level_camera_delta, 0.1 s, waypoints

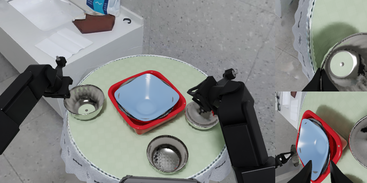R 185 614 553, -51 62 59, 60 75 -27, 28. L -243 709 630, 27 92 30, 95 -21 -21, 2. Camera 769, 1 74 68, 100 -1 0

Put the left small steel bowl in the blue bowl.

R512487501502502499501 L500470500498500499498
